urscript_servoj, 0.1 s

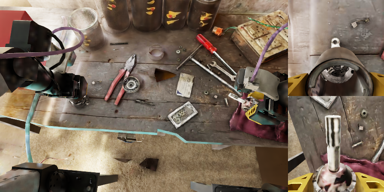R joints -6 78 57 -67 -19 -81, 228 -230 123, 7 33 -94, 97 -26 -2, 40. L joints 0 75 45 -44 0 0, 262 263 87, 29 0 -96, 0 -100 0, 59. Camera 54 3 547, 39 8 -92, 9 -100 -5
servoj([-0.1102, 1.3617, 0.9894, -1.1621, -0.3385, -1.4094]) # right
rq_move(147) # right
servoj([0.0042, 1.3005, 0.7940, -0.7683, -0.0023, 0.0071]) # left
rq_move(95) # left

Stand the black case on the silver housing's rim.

rq_move(255) # right
servoj([0.0046, 1.3377, 0.7963, -0.7716, -0.0017, 0.0165]) # left
rq_move(122) # left
